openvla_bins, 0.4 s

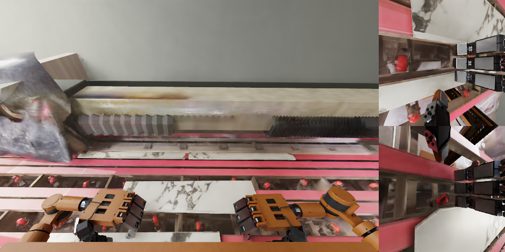R 284 464 522, 7 93 36, 65 23 -72, 47, tips -132 -51 133, -147 -106 131, -125 -134 126, -101 -158 113. L -288 452 527, -12 92 37, 72 -17 67, 47, tips -133 59 130, -142 114 125, -118 140 123, -91 163 112. Base. Camera 716, 1 -77 -63

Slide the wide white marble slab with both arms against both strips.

127 128 127 127 128 128 106 128 128 128 128 128 128 128 128 128 128 128 128 128 128 129 131 128 128 99 128 128 128 128 128 128 128 128 129 127 129 130 128 128 128
